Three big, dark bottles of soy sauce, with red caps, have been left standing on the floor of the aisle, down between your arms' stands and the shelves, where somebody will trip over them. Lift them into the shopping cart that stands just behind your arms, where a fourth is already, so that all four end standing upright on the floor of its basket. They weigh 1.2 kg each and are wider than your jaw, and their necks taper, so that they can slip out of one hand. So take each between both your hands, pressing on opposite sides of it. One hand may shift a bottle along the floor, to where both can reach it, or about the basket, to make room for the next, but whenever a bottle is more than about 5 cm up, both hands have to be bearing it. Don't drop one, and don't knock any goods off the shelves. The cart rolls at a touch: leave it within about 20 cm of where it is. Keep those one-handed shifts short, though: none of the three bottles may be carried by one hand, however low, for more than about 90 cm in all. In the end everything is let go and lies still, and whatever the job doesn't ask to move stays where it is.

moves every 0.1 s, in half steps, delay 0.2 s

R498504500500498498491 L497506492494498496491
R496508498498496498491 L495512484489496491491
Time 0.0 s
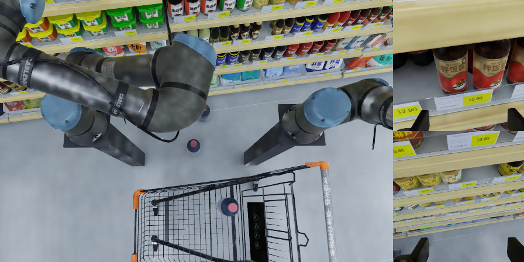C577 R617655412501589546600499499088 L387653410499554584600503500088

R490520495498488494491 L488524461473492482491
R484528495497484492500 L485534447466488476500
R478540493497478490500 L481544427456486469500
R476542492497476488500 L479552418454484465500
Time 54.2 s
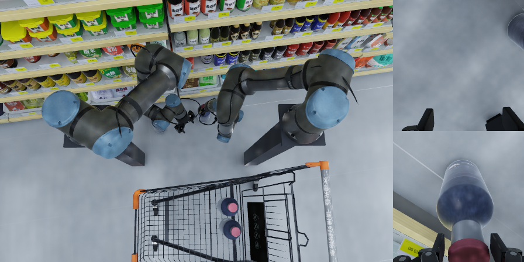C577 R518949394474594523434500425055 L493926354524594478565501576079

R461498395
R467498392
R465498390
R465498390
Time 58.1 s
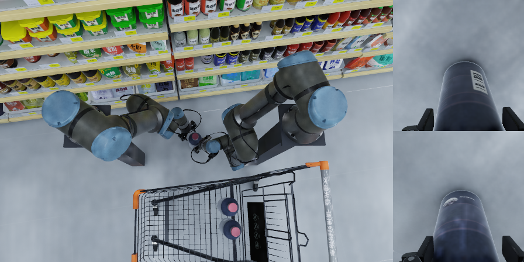C577 R510973340475594522434500425078 L495974351524595478565501576079

hold
hold
hold
hold
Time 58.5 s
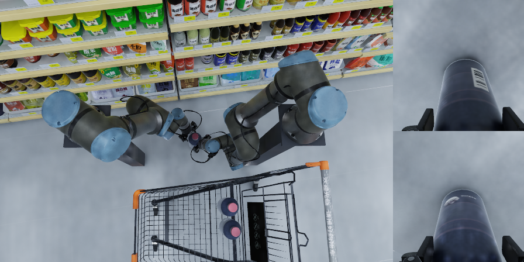C577 R510974340475594522434500425079 L496974350524595478566501575079

L502498500
R500500502
R498498502 L504498498
R498498504 L504498500
R496498502 L504498498
R494498502 L504498498
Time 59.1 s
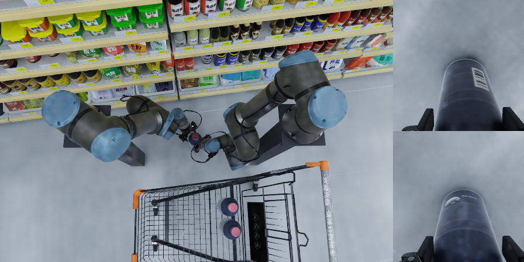C577 R510974341476595522434500425078 L496974350524594478565501576079

R494498502 L504498498
R494498504 L504498498
R494498502 L504496498
R494498502 L504496498
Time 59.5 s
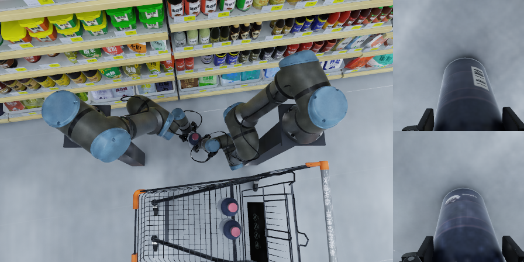C577 R510974341476595521434500425078 L497974350524595478565501576079

R492496501 L502498498
R492496501 L502498498
R492496501 L502498496
R492496501 L502498496
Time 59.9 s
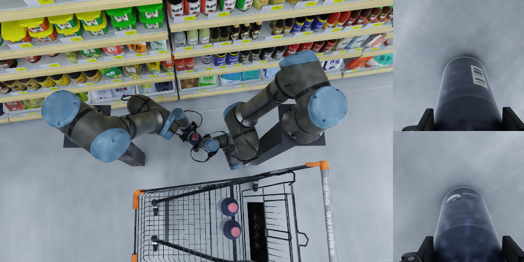C577 R509973342476595521434500425079 L497973350524595478565501576079

R492494503 L504498496
R492494503 L504496496
R490490503 L502492494
R488486501 L502490494
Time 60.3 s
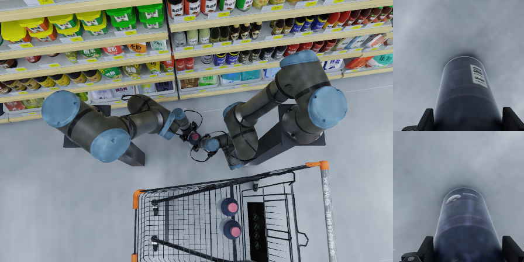C577 R510973342476595521434500425079 L497973350524595479565501576079

R490478503 L502484494
R490474501 L502480494
R488480501 L500484494
R488488501 L501492492
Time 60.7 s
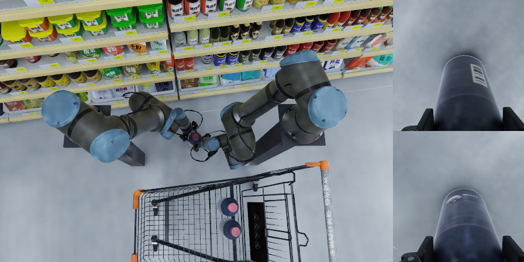C577 R510971342477595521434500425079 L498971350524595479565500576079

R488494501 L500500494
R490494503 L502500494
R488496503 L502500494
R488496501 L500500494
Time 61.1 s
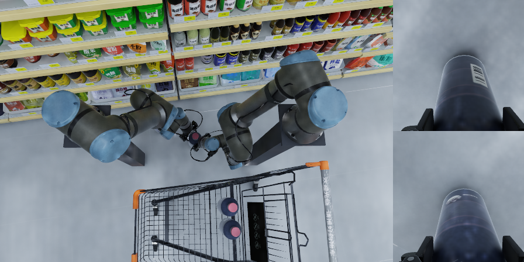C577 R510970342477595521434500425079 L498969350524595479565500576079

R488496501 L501500492
R490494501 L503500492
R490494501 L502500494
R490494501 L502500494
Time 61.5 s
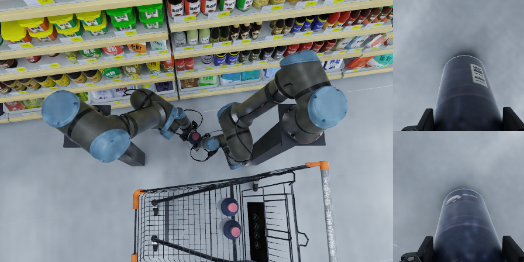C577 R509970342477595521434500425079 L497969350524595479565501576079

R488496501 L501500492
R488496501 L501500492
R490480503502502502500 L504484494498504500500
R496464504502504502500 L508468497
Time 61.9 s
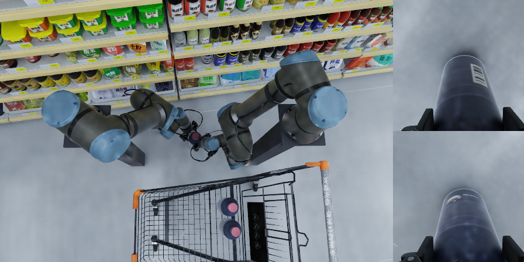C577 R510970342477595521434500425079 L498969350524595479565501576079

R501430508502510502500 L514434499498510500500
R503410508502512504500 L518414501500512498500
R507388510502516502500 L522392501498516500500
R509382511502514502500 L522386501498516500500
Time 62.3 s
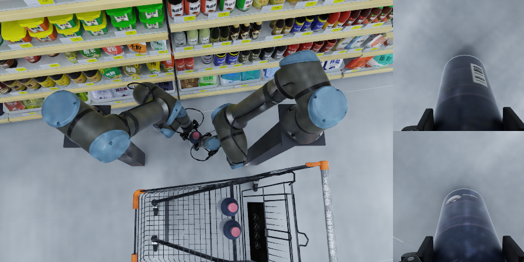C577 R511963342477595522432500427079 L499962351523595478568501574079

R507376510500516502500 L522380501498516500500
R507376510502516502500 L520380499500516500500
R506376506502516502500 L518380497498516500500
R506376506502516502500 L518380495498514500500
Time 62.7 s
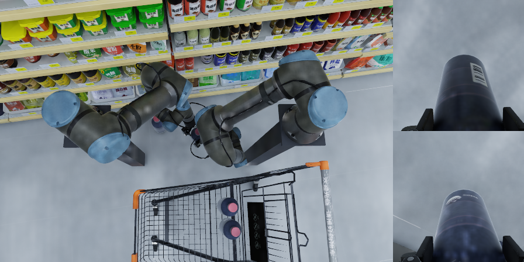C577 R514942343479595524426500433079 L503941353521595476574500567080

R504376504502514502500 L514380493498514500500
R506376502502514500500 L513380489498514500500
R502374500502514500500 L509380487498514500500
R500374500502514502500 L507380486498514500500
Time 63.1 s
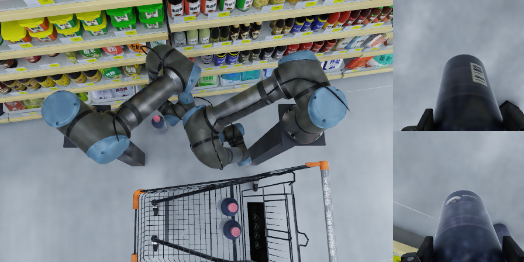C577 R516920343481595525420500440079 L506920354519595474580500560080

R496376498502512502500 L503380482498514500500
R492376495502512502500 L499378480498514500500
R490376493502510500500 L495378478498512500500
R487376491502512500500 L492380475498510500500
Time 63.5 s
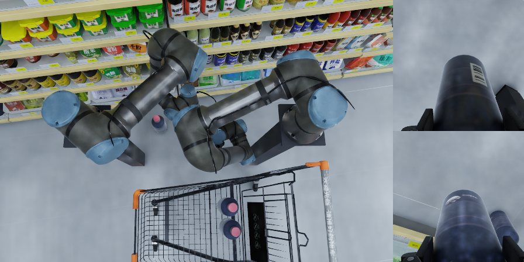C577 R516896342483595527415500447079 L507895353517595473585500553080

R483378487502510500500 L486382471498510500500
R481380485502510500500 L482384469498508500500
R477382478502508502500 L478384463498508502500
R477384476504506502500 L479386461498506502500
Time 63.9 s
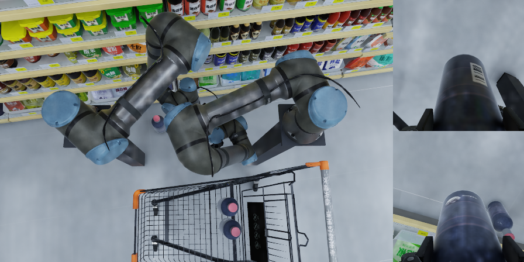C577 R514877339485595528412500452079 L506876351516595472588500548080

R480392473504504500500 L477394456498506502500
R482396475504504500500 L481400457
R484404471 L481408453
R484410471 L481412453
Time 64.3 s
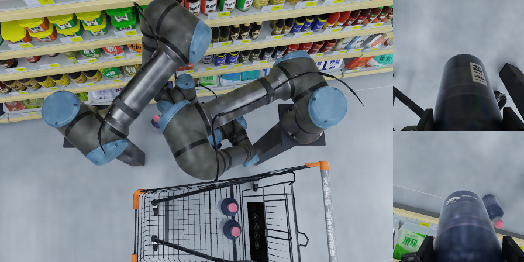C577 R509854333486595529410500455079 L502854345514595472589500545079

R486416471 L481418451
R486418471 L483422453
R490422471 L487426451
R490424469502498500500 L487428451
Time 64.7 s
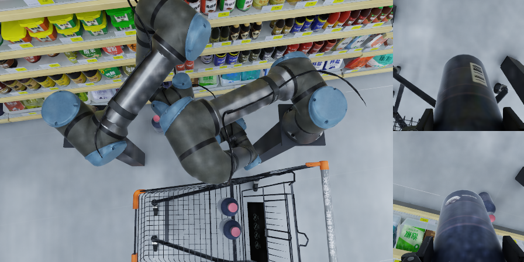C577 R506839326485595529410499456079 L499838338514595472589500545080

R494428470 L489430451496498500500
R494430470502496500500 L489432449
R496434470 L491434449496496500500
R496436470502496500500 L491436449
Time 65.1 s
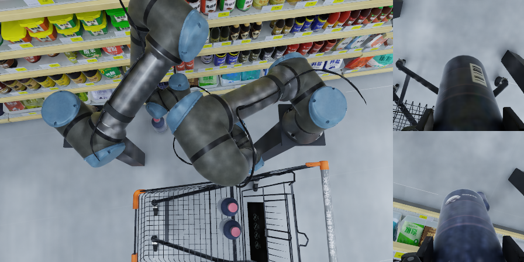C577 R505828320485595529411499455079 L497827332514595472589500545080

R498438468502496500500 L493438449498494500500
R500440468502494500500 L493442449
R500444470502494500500 L495444450498494500500
R500446470502494500500 L495446452498494500500
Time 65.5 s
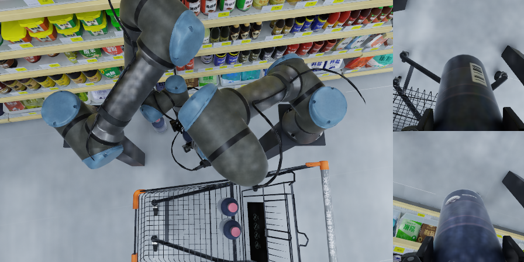C577 R504817313484595528412499452079 L496816325515595472588500548079

R500448470502494500500 L495448450498494500500
R502448470502494500500 L497448450498494500500
R502450470502494500500 L497450452498494500500
R502452470502492500500 L497452452498492500500
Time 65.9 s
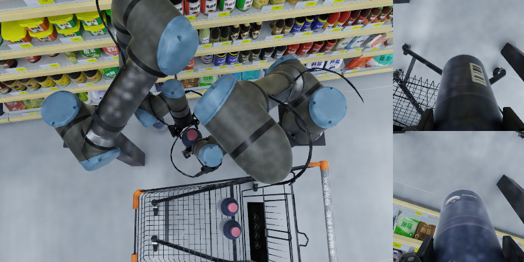C577 R504807306483595527414499449079 L495807317516595473586500551079

R502456470502492500500 L497456452496492500500
R502458470502492500500 L499458452498492500500
R502460470502492500500 L499458452498492500500
R502460470502492500500 L499458452498492500500
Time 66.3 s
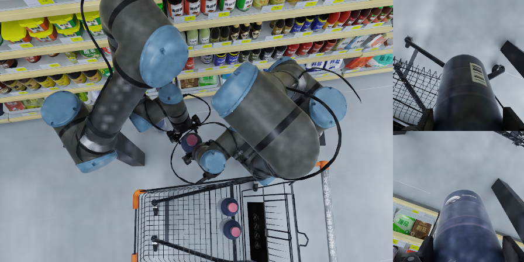C577 R504799299482595526417499445079 L495798310517595473583501556080

R502462472502492500500 L499462454498492498500
R502464472502494500500 L501466456498494498500
R500474474502494500500 L499474458498494498500
R500482476502494500500 L497480460498494500500
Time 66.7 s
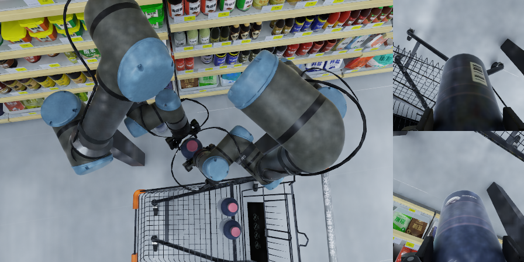C577 R504792292481595525420500440079 L495791303519595474580500560080

R497488478502492500500 L496486462498492500500
R499488480502492500500 L498486464498492500500
R499488480502492500500 L498486464498492500500
R499486480502492500500 L500486464498492500500
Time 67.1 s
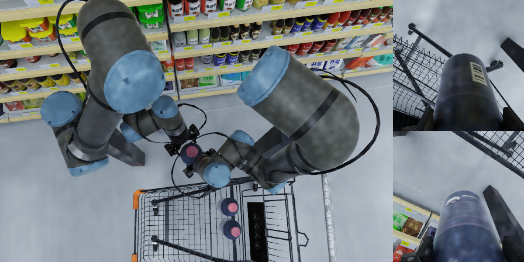C577 R504789287480595525423500437079 L494788297520595475577501564080

R499488482502492500500 L500486466500494500500
R499488482502494502500 L500486466500494498500
R497486480502494502500 L498486466500494498500
R497486480502494502500 L498486464498494498500
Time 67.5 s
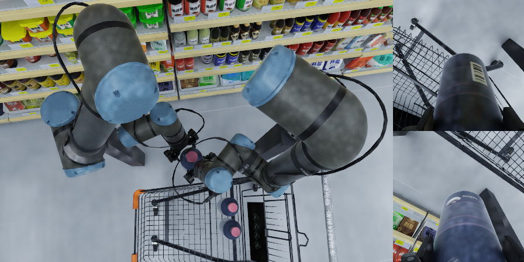C577 R504787282479595523426500433079 L494786291521595476574501568080

R497486480502492500500 L498486464498492500500
R497486480502492500500 L498486464498492500500
R497486478502492500500 L498486464498492498500
R497488480502494502500 L500486468498494498500
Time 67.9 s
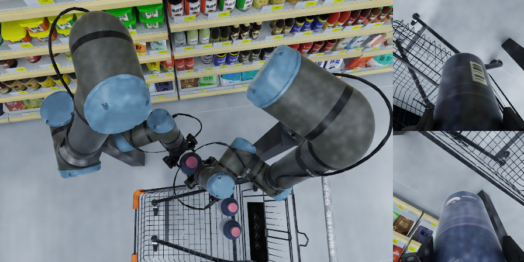C577 R504785277477595522429500430079 L494784286522595477570501571080

R497488480502492502500 L500486466498494498500
R497488482502492502500 L500486466500494500500
R497486480502492500500 L500486464500494500500
R497486480502494500500 L500486466500494500500
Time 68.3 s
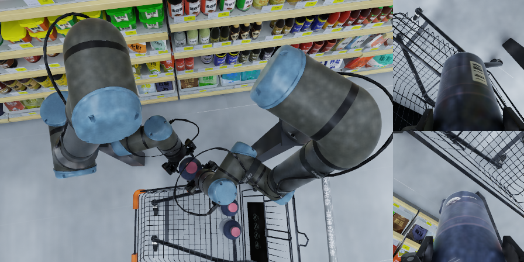C577 R504783271476595521433499426079 L493782280523595478566501575080

R497486480502494500500 L500486464498494500500
R497488480502492502500 L500484464498492498500
R497488480502492502500 L502486466498492498500
R497488482502492502500 L502484466500494498500
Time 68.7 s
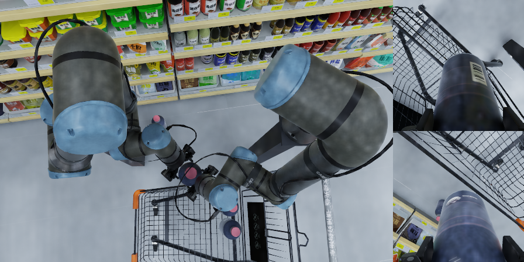C577 R504781267475595520436499423079 L493780275524595479563501577080

R497488480502494500500 L502484466500494500500
R497486480502494502500 L502484464500494500500
R497488480502492502500 L502484464498492498500
R497488480502492502500 L502484466498494498500
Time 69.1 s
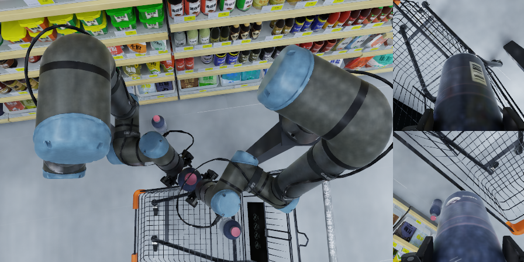C577 R504779261474595519440499420079 L492778269524595481559501581080

R495488480502492500500 L500484464498494498500
R497486480502494500500 L504484464498494500500
R495492480502492502500 L504490464498492498500
R495498480502492502500 L502496464498492500500
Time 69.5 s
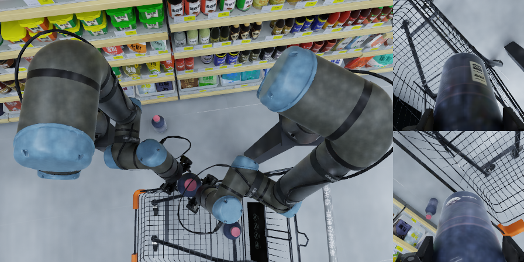C577 R504777257472595518444499417079 L492776264525595482556501583079

R493504480502492502500 L500502464500492498500
R493504480502492502500 L500502462500492500500
R493506480502492502500 L502502462500492498500
R493506480502490502500 L502502462498492498500
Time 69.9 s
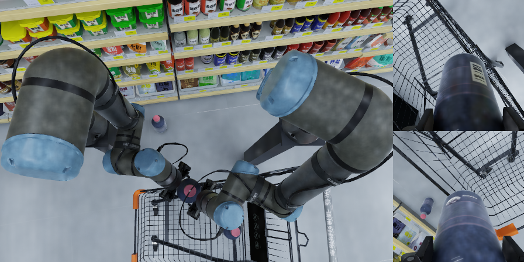C577 R503777252471594516448499414079 L491776258526595483551502586080

R493504482502492502500 L502500466498492498500
R493508484502492502500 L502504468498492498500
R493514486502494502500 L502510468498492500500
R493518486502492502500 L502516468498492498500
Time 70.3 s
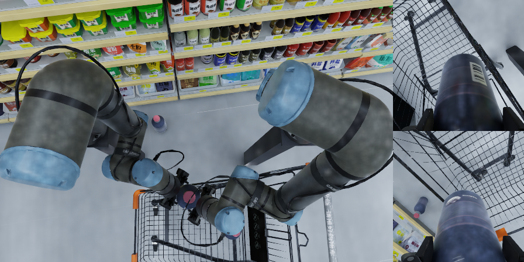C577 R503778247470594514453499412079 L490777253526595485546502589079

R493518484502492502500 L504514468498492498500
R493518484502492502500 L504514468500492498500
R493518484502492502500 L504514466500492500500
R493516486502492502500 L504512468500494498500
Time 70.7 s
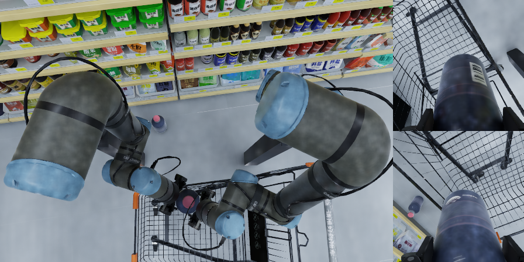C577 R502781242469594513459499409079 L489780247527595486541502591080

R491518487502492502500 L504514472498494498500
R491522489502494502500 L504518474498494498500
R493526490502494502500 L506522474498492498500
R493524490500494502500 L506522472498492498500
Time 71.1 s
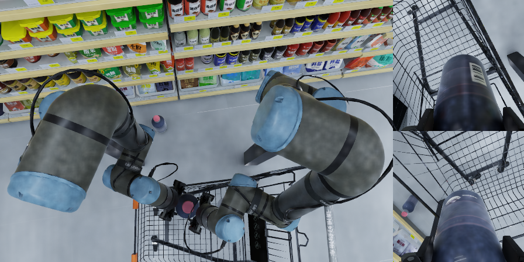C577 R502784239468594511463499407079 L489783244527596488537502593079

R493524490500492502500 L506520472498492498500
R493524490500492502500 L504520472498494498500
R493524491502494502500 L506520474498494498500
R492526493502494502500 L506522476498494498500
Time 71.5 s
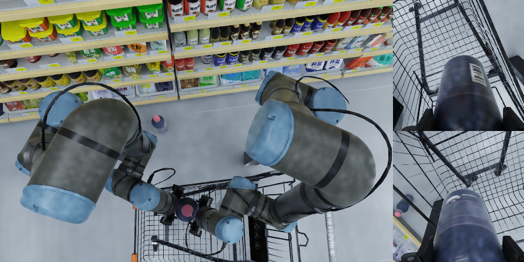C577 R502790236467594509468498405079 L488789239527596489532502595079

R492528495502496502500 L505522478498494498500
R492530495502494502500 L505524480
R492528495 L507524480498496498500
R492530495502494502500 L507524478498494498500
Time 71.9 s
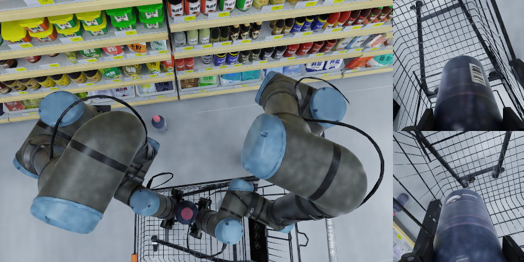C577 R501794233467594508471498404079 L488793237527596490529502596080

R492528493502494502500 L507524478498494498500
R492528495502494504500 L507524478498494498500
R492528497 L509524483
R492530497502496504500 L507526482498496498500
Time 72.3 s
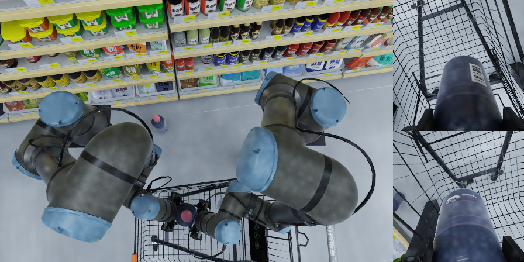C577 R501799231466594507475498403079 L487798234527596491525502597079

R490530499 L507526484498496498500
R492530499502496502500 L507526482498494496500
R490530499500496502500 L507526484
R492530499 L509526485498496498500
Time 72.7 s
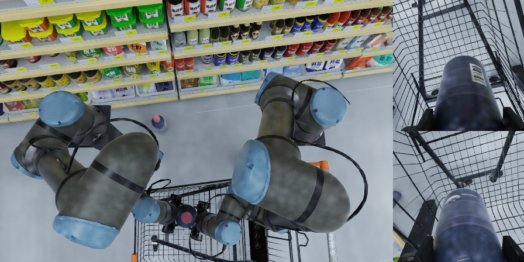C577 R501806230465594506478498402079 L487805232527596492522502597080

R492530499500496502500 L509526485498496498500
R492518501 L509516487
R492520503 L509516489
R492522501 L509518489498498498500
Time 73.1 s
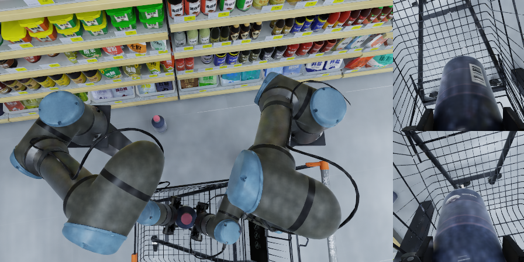C577 R500810229465594505480498402079 L486809230527596493520502598080

R492532501502498502500 L509528487
R492530501 L509526487
R492532503 L509526489498496496500
R492530501502498502500 L509526487
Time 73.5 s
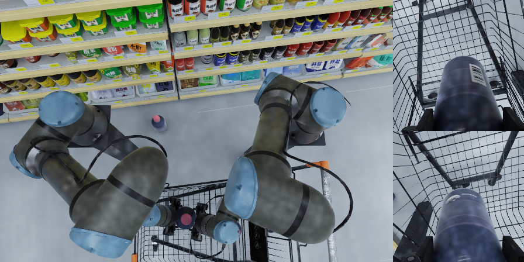C577 R500816228465594504482498402079 L486815229527596493518502598080

R492532503 L509528489
R494520504 L511518489
R492522503 L509518491498498498500
R492522503500500502500 L509520491
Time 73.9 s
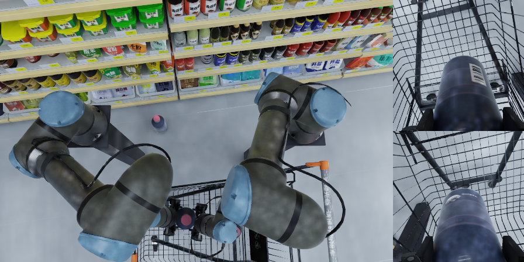C577 R500821227465594504483498401079 L486820229527596494517502599080

R492532505 L509528491
R492530505500498502500 L510528493
R492532505 L509528491
R492532505 L509528491498498498500
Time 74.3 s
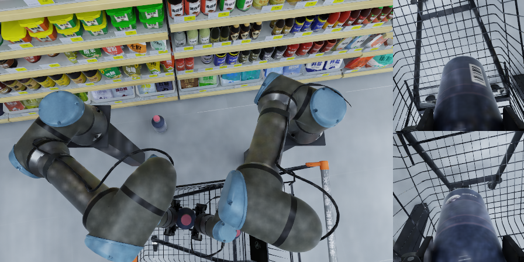C577 R500826227465594503484498401079 L486825228527596494516502599080

R492532505 L509528491
R492522505 L510518493
R491522507 L510518493
R491524507 L510520493
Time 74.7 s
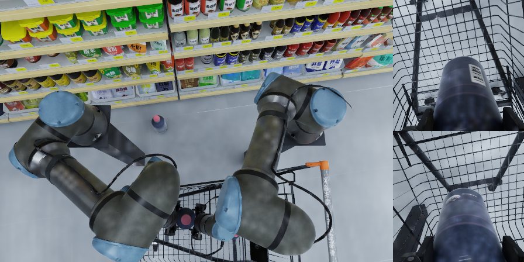C577 R500832226465594503485498401079 L486831228526596494515502599079

R491532507 L510528495
R490532507 L510528495
R490532507 L510528495
R491532507 L510528495
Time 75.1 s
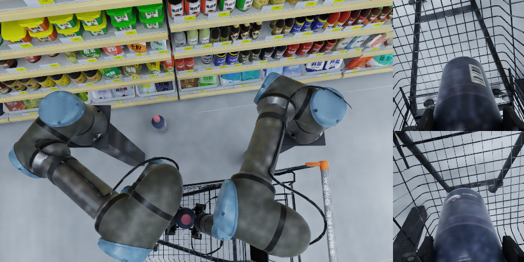C577 R500836226465594503485498401079 L485835228526596494515502599080

R491530507 L510526493
R491524507 L510520493
R491524507 L510520495
R491526507 L510522495
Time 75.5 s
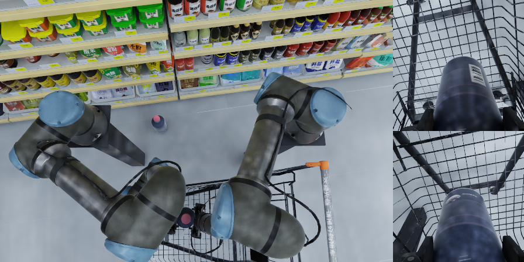C577 R499842227465594503485498401079 L485841228526596494515502599080

R491532509 L510526497
R491532509 L510528497
R491532509 L512528497498502496500
R493532510502504502500 L512528497
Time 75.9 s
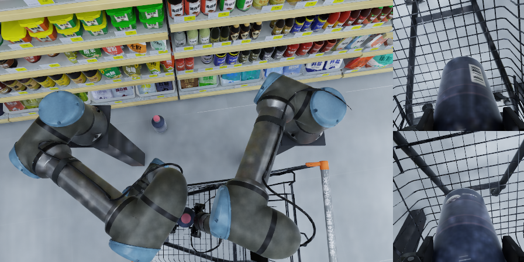C577 R499848227465594503485497401079 L485846228526596494515502599080

R491528507 L512524497
R491522507 L512518495
R491520507 L512516495
R493520508 L512514495498502496500
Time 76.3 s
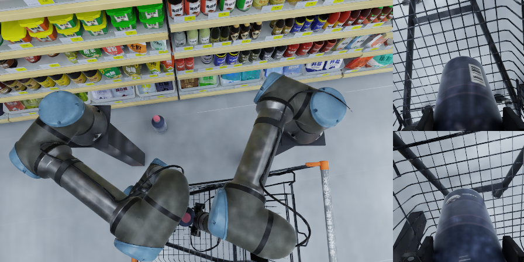C577 R499853227465594503484498401079 L485852228526596494516502599079

R491520507 L512516495
R491518507502504502500 L512512495
R491516507 L512512495
R493514508 L512510495
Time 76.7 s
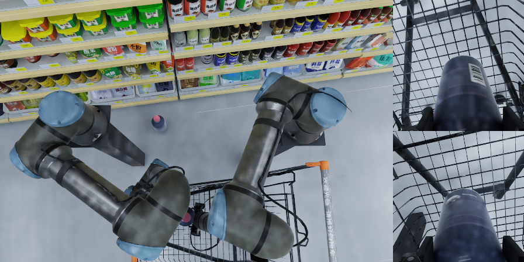C577 R499857227465594504484498401079 L485856228527596494517502599079

R493512508 L514508495
R493510508 L512506493498502498500
R491510507 L512506493
R491510507 L512504495
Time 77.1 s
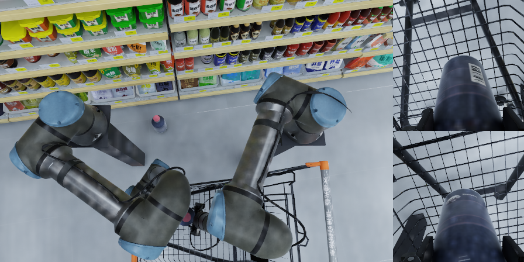C577 R499860227465594504483498402079 L485859229527596494517502598079

R493508508 L512504495
R493506508500504502500 L512502495
R494506506 L512502493
R494506506 L512502493
